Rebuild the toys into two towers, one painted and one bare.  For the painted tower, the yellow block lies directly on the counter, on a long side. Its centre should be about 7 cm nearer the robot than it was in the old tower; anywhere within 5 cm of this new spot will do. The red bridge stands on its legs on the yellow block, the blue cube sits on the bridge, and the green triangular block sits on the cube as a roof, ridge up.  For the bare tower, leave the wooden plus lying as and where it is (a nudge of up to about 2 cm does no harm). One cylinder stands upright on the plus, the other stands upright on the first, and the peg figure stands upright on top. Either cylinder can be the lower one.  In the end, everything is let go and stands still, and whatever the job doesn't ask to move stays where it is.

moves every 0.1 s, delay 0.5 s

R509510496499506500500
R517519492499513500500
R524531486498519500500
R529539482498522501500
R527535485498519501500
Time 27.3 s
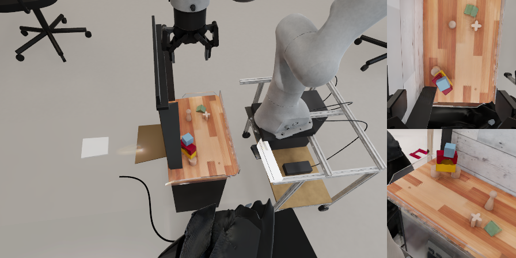C555 R500611387500600501599500513085e620536401

R525537486498519502500
R521539486498521502500
R517535488498519502500
R513538488498520502500
R509541487498522502500
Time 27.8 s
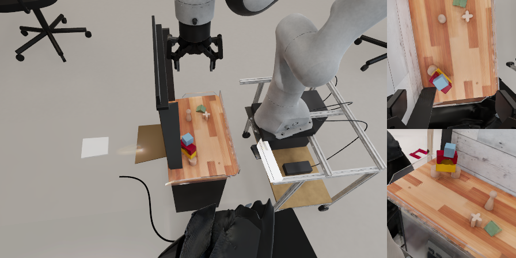C555 R506621382502600500600498492085e622537401

R506536489498519502500
R500539489498520501494
R495542487498521500494
R492539488498519499494
R487543488498520498492
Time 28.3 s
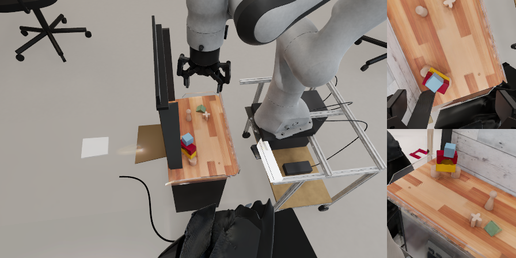C555 R510634376500600498595500468085e624538398

R483545487498521498493
R484540489498519497493
R482542489498519497493
R482540489498519497494
R481536489498518497494
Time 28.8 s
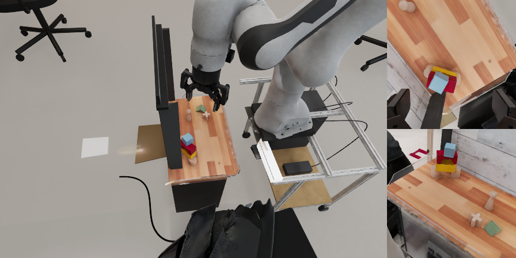C555 R508646372495600496585503447076e618535395

R485529490498513497500
R488526491497512497493
R491523492497511497493
R493522493498510498494
R495520493498509498500
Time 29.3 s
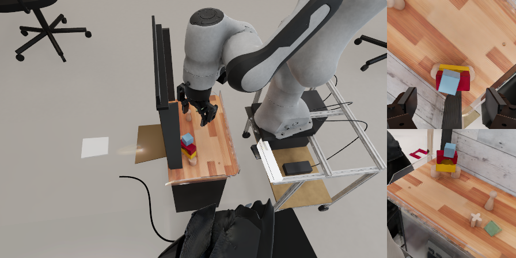C555 R502657370493600497572503431066e604530391

R496519494498508498500
R497517494498507498500
R496517495498507498500
R496517495498507498500
R497515495498506498500
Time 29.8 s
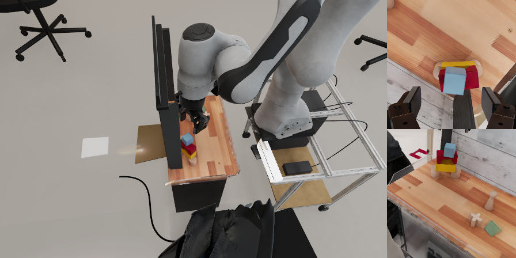C555 R499663368493600496564502423059e592528389

R498512495498504498500
R498510495499503498500
R498508495499503498500
R498507496
R499507497
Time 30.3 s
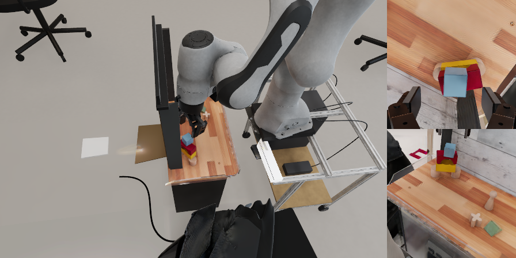C555 R498667368493600496558501419059e587527388

R499506497
R499505498
R499503498
hold
hold
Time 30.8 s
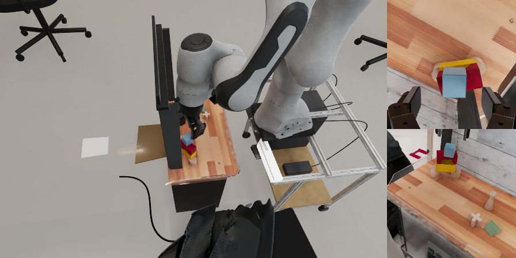C555 R498668367493600496557501418059e584527388

hold
R501498501
R501498501
R501498501
R501498501
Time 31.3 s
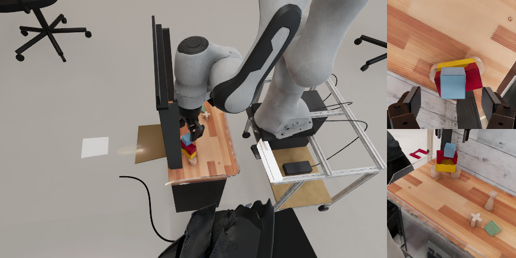C555 R498670366495600495556499417059e581527388

R501498501
R501498501
R501498501
R502507500499499503500
R502514500498499504500
R504519500498498504500
R506523500498497502500
R505524498498497501500
R502522498
R501520498
R501516498
R499514498
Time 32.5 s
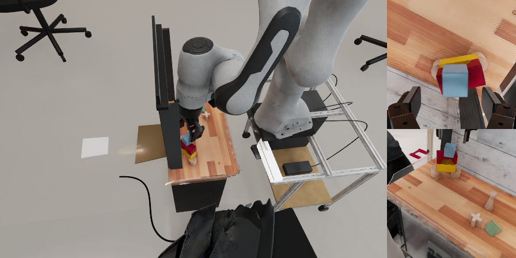C555 R497672367489599494555501416059e579527388

R497513498
R497511498
R498510498
R499510499
R499508499
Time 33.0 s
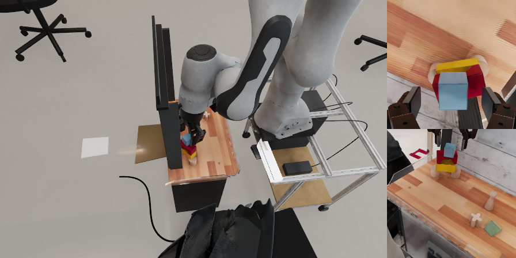C555 R498677366489599493555500417059e573528388

R499508499
R499507499
R499507499
R499507499
R499507499
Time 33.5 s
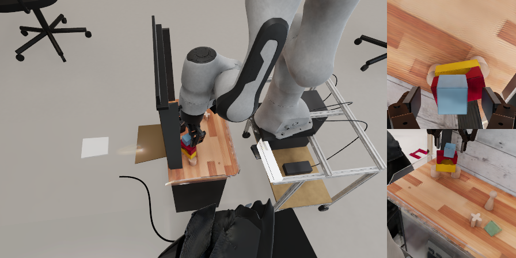C555 R498678366489599492555500417059e570528388

R498506499
R498505499
R497503499
R498501500
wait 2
R501498500
R501498500
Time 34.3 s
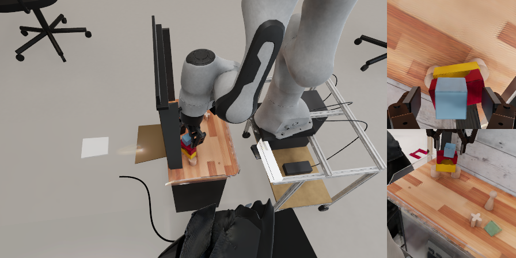C555 R498680366490599492557499418059e568528388

R501498500
R501498500
R501498501
R501498501
R501498501
R501498501500501501460
R501498501500501501460
R501498501500501501460
R501499501500501500460
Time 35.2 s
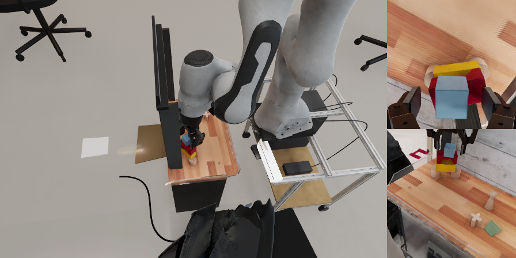C555 R497680366490599492557499418059e567528389

R502499501500501500472
R502499501500501500473
R502499501500501500473
R502499501500501500473
R502499501
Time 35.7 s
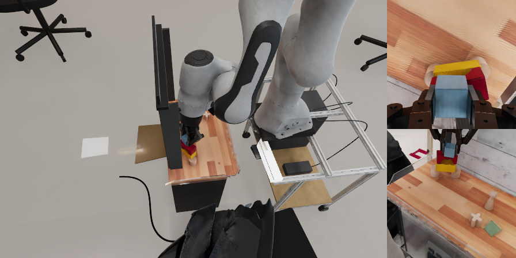C555 R497680365490599492557499418027e567528389

R502499501
hold
hold
R500485499
R501472498
R507466494500491500490
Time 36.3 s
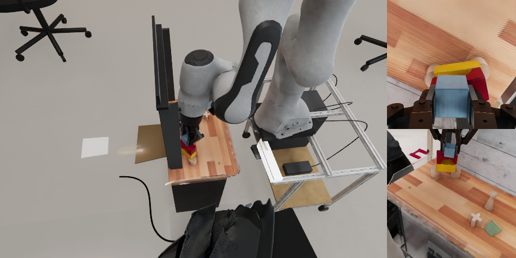C555 R497680366490599492557499418027e567528388

R513464490500483501490
R521476486500477501490
R528489485501474500490
R531504484501472500490
R529513483501472499490
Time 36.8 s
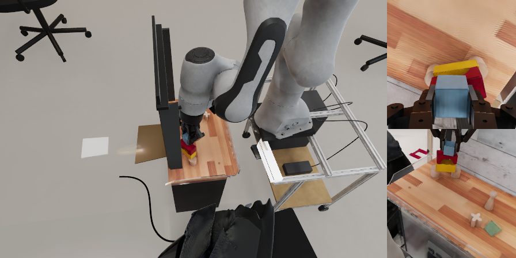C555 R498674364490599491559499419027e575528389

R526518483500472499490
R522521484500472500490
R520525485500472500490
R520530486501472499490
R520534487501472498490
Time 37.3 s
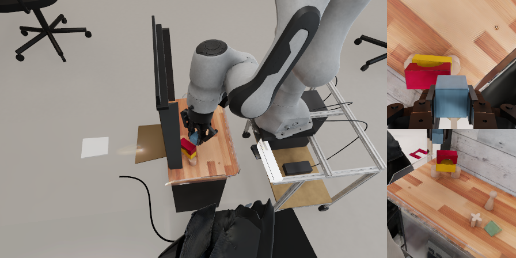C555 R507671358492599489579500439027e587527390

R519537487501472498490
R516540488502472498490
R513543490502472498490
R506535492502480498490
R498535492502482498490
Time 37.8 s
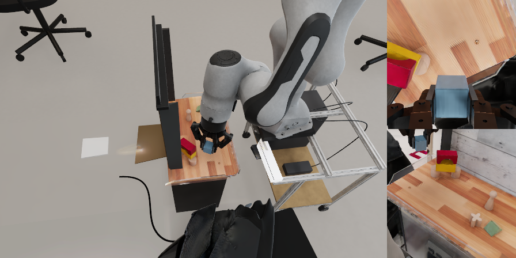C555 R518677352495599485596501472027e583527390

R493534493502483499490
R491534494502483499490
R493529494502487498490
R493528494502489498490
R491525495502490498490
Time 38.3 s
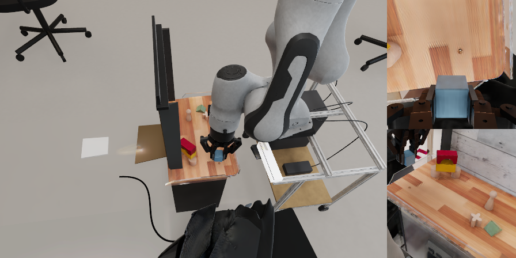C555 R524686350499599485600501501027e572528384

R490523497501490499490
R489523498501491499490
R490523498501491499490
R490523498501492498490
R491523497501492498490
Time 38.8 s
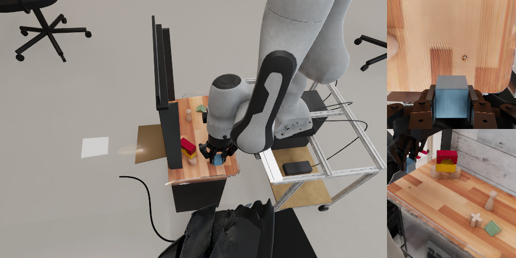C555 R523691350502599486599501516027e563531378

R492520496501495498490
R493518496501496498490
R494515496
R494514496
R494513497
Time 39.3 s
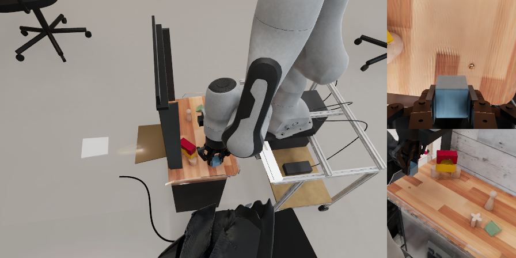C555 R521694351503599487597501525027e559533376

R494513497
R496513498
R499513500
R502511502
R504508502
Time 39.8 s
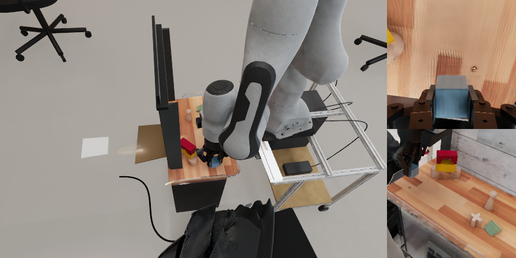C555 R521695350503599487597501526027e556534375

R503503501
R502499500
R500496500
R500496500
R500496500
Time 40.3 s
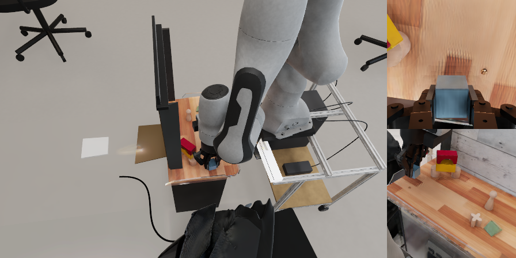C555 R520699350505599488596499528027e552536374

R500496500
R500496500
R500496500
R500496500
R500496500
R501496500
R502497501
R503498501
R504499502
R504500502
R503500501
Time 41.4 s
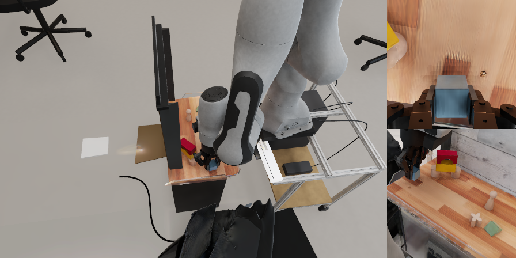C555 R519699349504599488596499528027e551537373

R502500499
R501500498
R501500498
hold
hold
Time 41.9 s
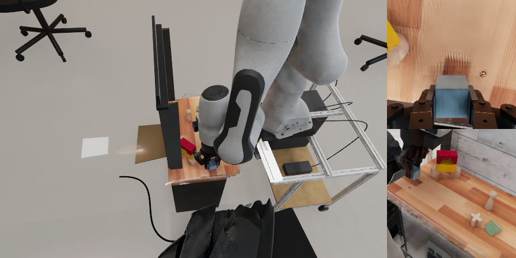C555 R520698350504599488596499528027e551536374

hold
R499505498
R498509497
R497512497
R495515498
R493515500
R492516501
R492516501501500500533
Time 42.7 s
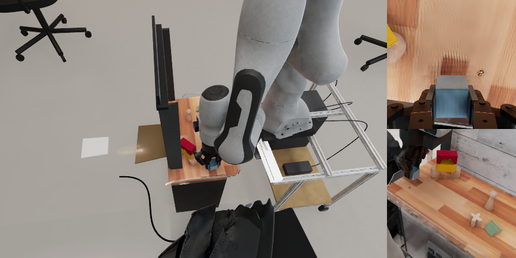C555 R521698349505599487596499527027e551536374

R493515501501500500533
R493515501501500500533
R494514501502500500526
R496514502502500499513
R500513502
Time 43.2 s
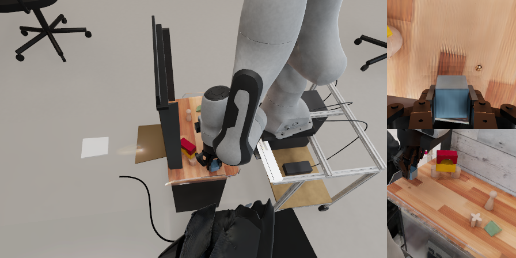C555 R521699348504599486596500527027e550537373

R503511503
R504507503
R502502503
R501498502
R499496501
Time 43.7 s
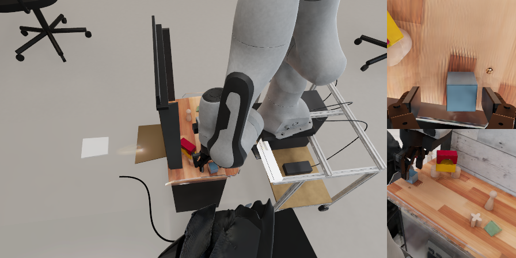C555 R519701348504599487596500527060e547539372

R499496501
R504483501
R509469502
R513454502500506501500
R518441503499513501500
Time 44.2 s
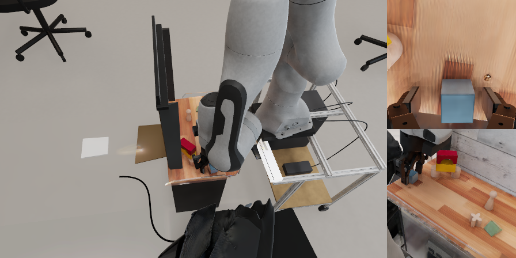C555 R519703349505599488596498527060e546540372

R517436505499519501510
R514436508499523500510
R505442513500526500516
R497449518501527500507
R488458524501528500511
R483466526502528500506
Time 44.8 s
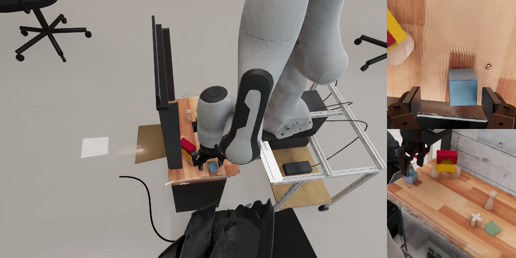C555 R518693347503599488598499518060e558534377

R479477529503528499510
R477485529503528498505
R486492520503520498500
R486499516502518498500
R488504513502517498500
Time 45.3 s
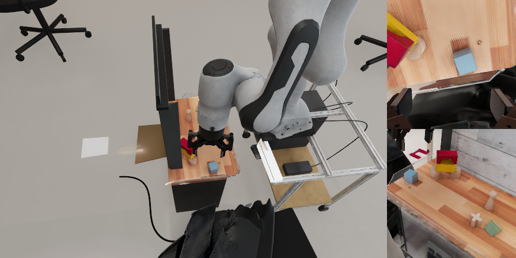C555 R513675351498599486599500484080e579527390

R488508512502517498500
R492509508502513498500
R493513505502511498500
R494515503502510497500
R495516502502509497500
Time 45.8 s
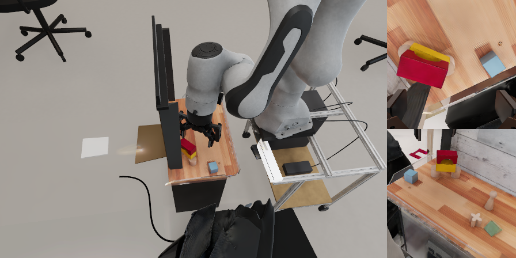C555 R504671359494599488591500458085e582527391

R496515502502509498500
R496515502502508498500
R497514501502508498500
R497513501501507498500
R497512500501506498500
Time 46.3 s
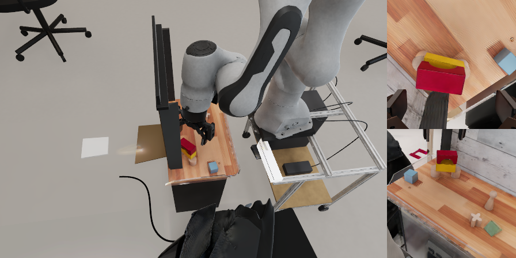C555 R500673363493599490584500445085e578527390

R499509499501504498500
R501508498501503499500
R502506498
R503505498
R504505498
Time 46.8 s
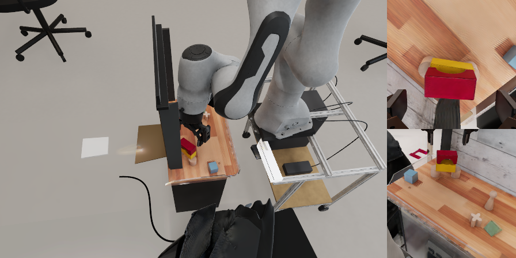C555 R498677364493599491579500438085e572527390

R504505498
R504505498
R503504499
R501502500
hold
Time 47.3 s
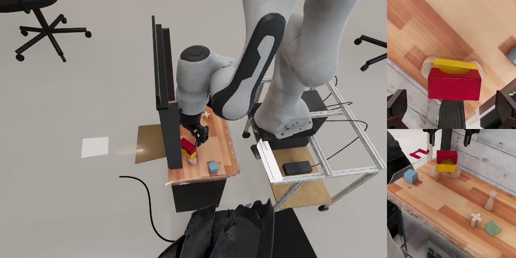C555 R497677364493599491578500437085e570528389

hold
hold
hold
hold
R500508499499500501500
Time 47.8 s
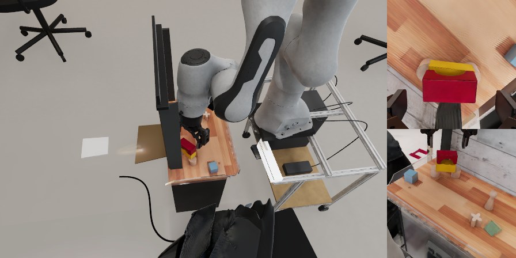C555 R498679364494599492577499436085e569528389

R500516499
R501520499498501501500
R502523498
R502521497
R500518496498499500500
R498513495
R496511495
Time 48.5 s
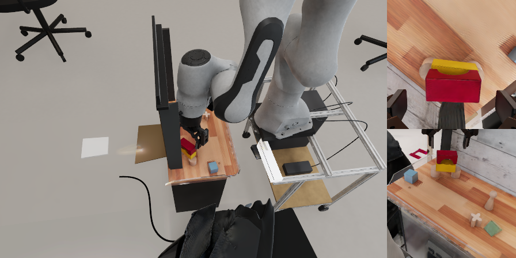C555 R497680364492599491577501436085e566529389

R495510496
R495507498
R498506500
R501505503
R501503503
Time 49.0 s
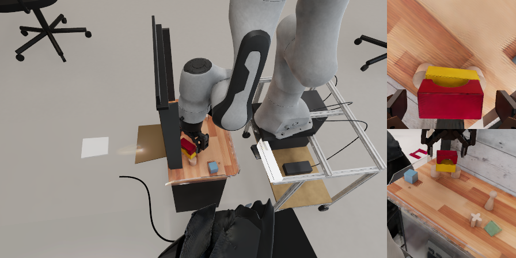C555 R498686363492599490576500435085e558531388

R501502503
R500501503
R500501503
R500501502
R500501502
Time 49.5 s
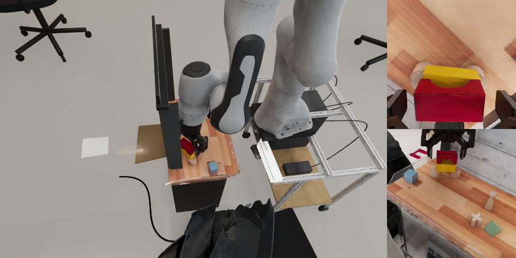C555 R498688363492599490576499435085e555532387

R500501502
hold
hold
hold
hold
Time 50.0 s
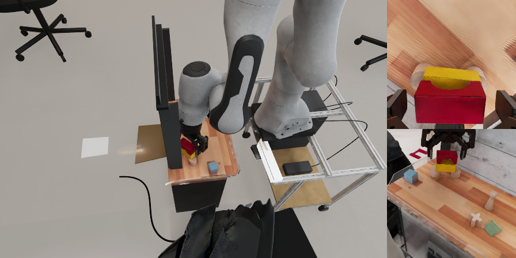C555 R498688363492599489576499435085e554532387

hold
R500500499500500500460
R500500499500500500460
R500500499500500500460
R500500499500500500460
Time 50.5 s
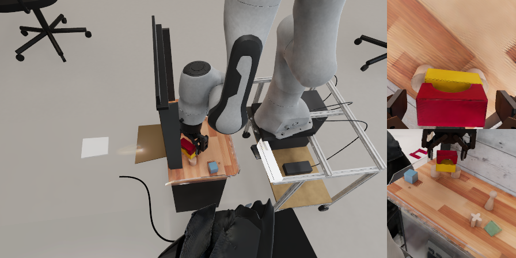C555 R498689364492599489577499436085e554532387

R500500499500500500460
R500500499500500500460
R500500499500500500460
hold
hold
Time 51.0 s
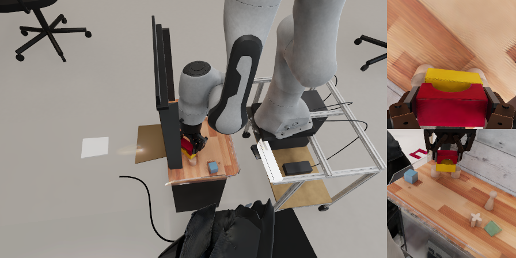C555 R498689363492599489577499436058e554532387

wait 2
R501494501
R502488502
R504480509
R507471516
R508468525500493500490
R509468534500486501490
R510474540501479501490
R511481541501476501490
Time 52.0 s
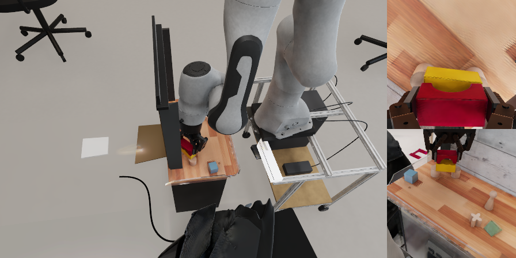C555 R498688363492599489577499436058e556532388

R511488539501475501490
R511494537500474500490
R511499534500474500490
R511503531500473500490
R511509526500473499490
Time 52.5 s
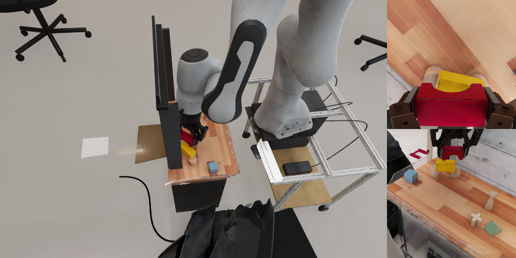C555 R498682372494599488589499454058e563529390

R511516522499473499490
R509523517499473498490
R507527513500473498490
R502521508500482499490
R499521505500484499490
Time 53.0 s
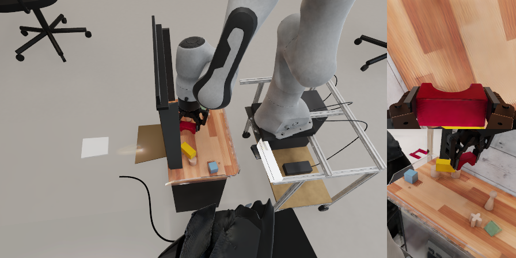C555 R499684383497599487599501488058e562529392

R498519504500484499490
R498517503499484500490
R498513503499489500490
R498511503499491500490
R499509503499491500490
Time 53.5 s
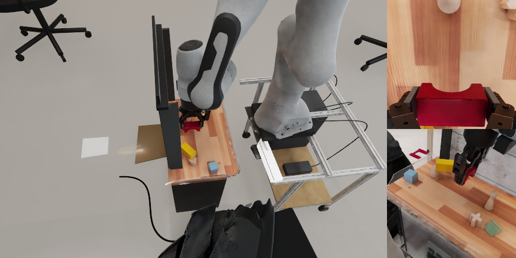C555 R501692386503599487599499517058e554532393

R499509503500491500490
R499509503500491500490
R499509503500490500490
R499508503499491500490
R499505503499493500490
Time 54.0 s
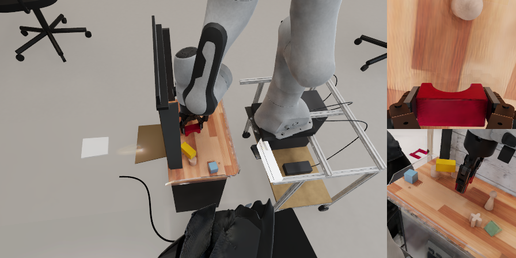C555 R501696387505599488595499530058e547534393

R498503503499496500490
R498500503
R498499502
R498499502
R498499502
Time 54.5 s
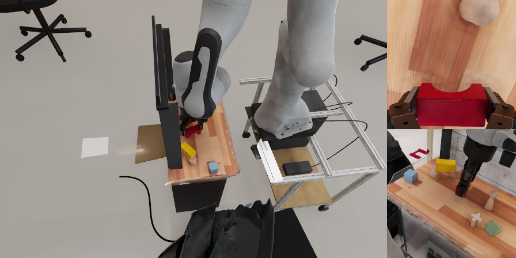C555 R502700387507599488591499540058e543536393

R499499502
R499499502
hold
hold
hold
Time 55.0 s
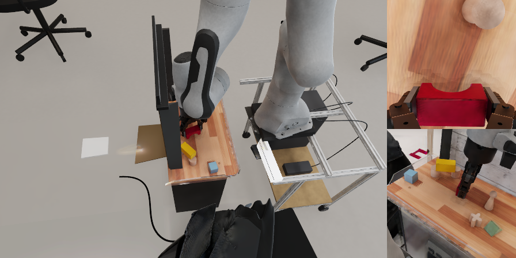C555 R501700387507599488591499541058e542537394

hold
hold
R500503500
R499507500
R498510500
